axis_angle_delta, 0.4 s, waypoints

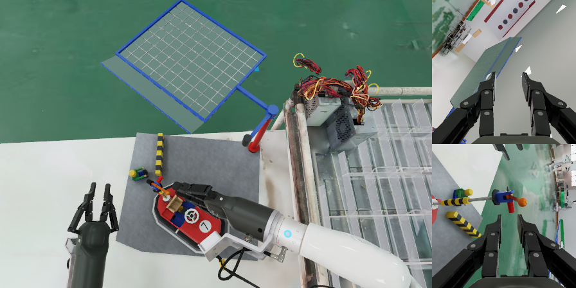R 561 93 280, 37 85 -39, 37 25 90, 20. L 566 299 233, 100 1 8, -6 68 73, 33. Camera 447 23 918, 34 -3 -94, 3 -100 4

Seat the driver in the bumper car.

right position: 0.0 0.0 0.0; rotation: 0.13 0.26 0.96 0.5; gripper: 2.1
left position: 0.9 1.6 -4.7; rotation: -0.81 0.33 0.49 18.7; gripper: 4.0
